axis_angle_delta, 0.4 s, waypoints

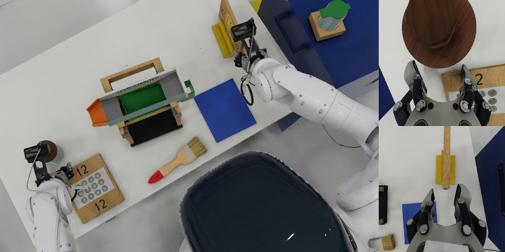R 492 -355 121, 67 -16 -73, -23 -97 0, 48. L 527 325 18, 51 -8 -86, -28 -96 -8, 89. Camera 195 47 1314, 16 -11 -98, -56 -83 0

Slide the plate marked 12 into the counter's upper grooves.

right position: -2.5 2.4 -3.0; rotation: -0.29 0.79 0.54 10.5; gripper: 9.0
left position: -5.2 0.5 -0.4; rotation: 0.44 0.90 -0.02 0.5; gripper: 9.0
